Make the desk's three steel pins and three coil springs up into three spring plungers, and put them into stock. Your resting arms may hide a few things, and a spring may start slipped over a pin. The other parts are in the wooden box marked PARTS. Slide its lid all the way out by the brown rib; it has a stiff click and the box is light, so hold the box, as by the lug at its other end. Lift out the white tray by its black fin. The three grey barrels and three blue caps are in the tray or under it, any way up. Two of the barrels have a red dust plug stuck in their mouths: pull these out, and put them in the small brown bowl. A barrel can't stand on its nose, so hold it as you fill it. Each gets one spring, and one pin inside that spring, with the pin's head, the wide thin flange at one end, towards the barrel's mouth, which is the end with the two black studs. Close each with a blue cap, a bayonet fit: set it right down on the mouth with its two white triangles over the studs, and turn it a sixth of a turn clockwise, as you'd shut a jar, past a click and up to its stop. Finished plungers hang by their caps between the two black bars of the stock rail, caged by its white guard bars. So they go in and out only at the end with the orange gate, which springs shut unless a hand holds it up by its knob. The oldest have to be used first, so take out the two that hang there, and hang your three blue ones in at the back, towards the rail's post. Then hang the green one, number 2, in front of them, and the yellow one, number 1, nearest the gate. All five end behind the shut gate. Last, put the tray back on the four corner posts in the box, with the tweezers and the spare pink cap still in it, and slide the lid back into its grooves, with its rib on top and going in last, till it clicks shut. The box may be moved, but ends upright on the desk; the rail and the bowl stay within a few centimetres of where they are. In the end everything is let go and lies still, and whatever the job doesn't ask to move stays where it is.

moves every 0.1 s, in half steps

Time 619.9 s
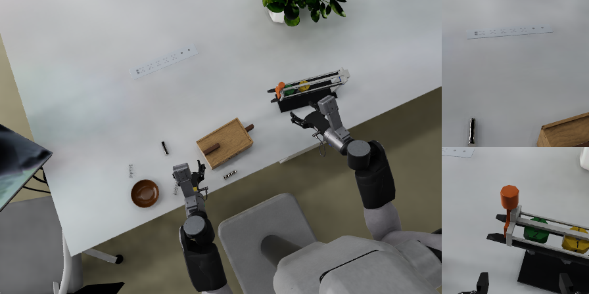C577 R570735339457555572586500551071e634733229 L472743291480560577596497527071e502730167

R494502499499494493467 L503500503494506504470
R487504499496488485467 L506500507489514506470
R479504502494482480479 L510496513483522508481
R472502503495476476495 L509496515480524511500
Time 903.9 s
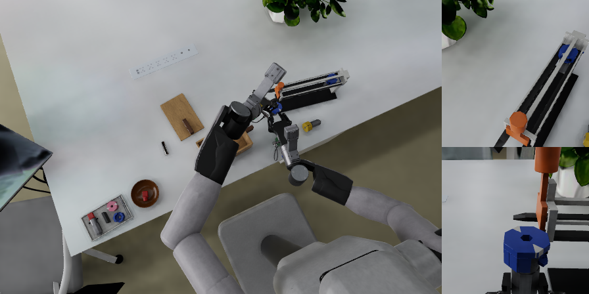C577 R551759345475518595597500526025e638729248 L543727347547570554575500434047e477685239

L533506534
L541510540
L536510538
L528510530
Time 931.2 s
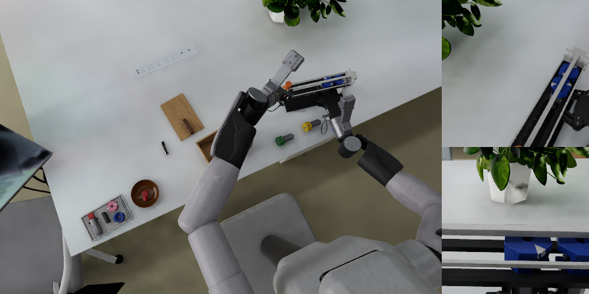C577 R600759371477518596597500523025e661715250 L556725356550569552573498432043e489678247

L501484494
L503488497
L504492500
L505494498
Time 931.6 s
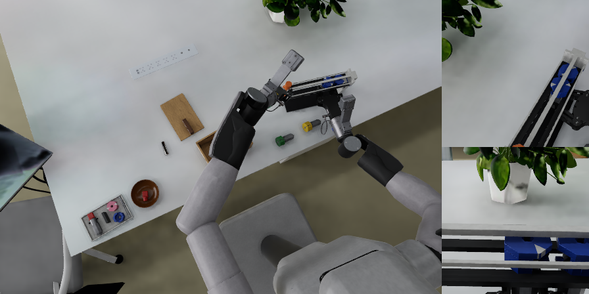C577 R600759371477518596597500523025e661715250 L556724355550569552573498432043e488678247

L505496498
L507496499
L507496499
L507496499
L507496499
L507496499
L504496500
L504498500
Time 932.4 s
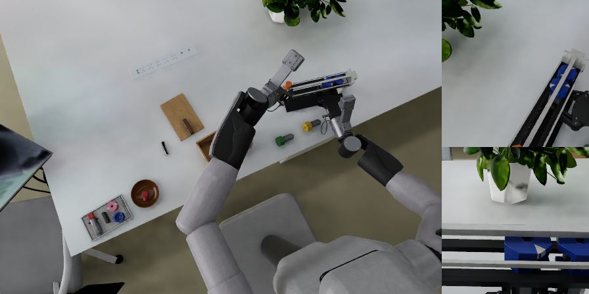C577 R600759371477518596597500523025e661715250 L556724355550569552573498432043e488678247

hold
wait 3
R500498500500500500514 L485506489499506506521
R500498500500500500509 L468514479499512513521
R500500500500500500505 L446520474498516519513
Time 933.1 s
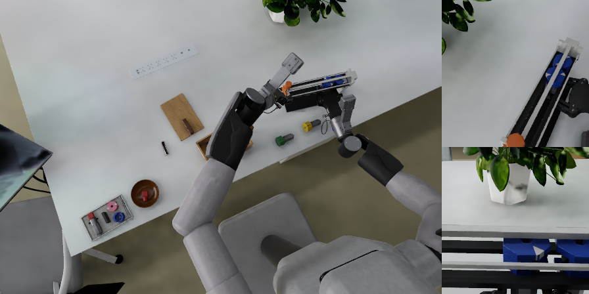C577 R600759371477518596597500523033e661715250 L553725352550572548568501427063e485676246

L438524468497518523500
L452516476497512516500
L453516477497514516500
L447522467497522521500
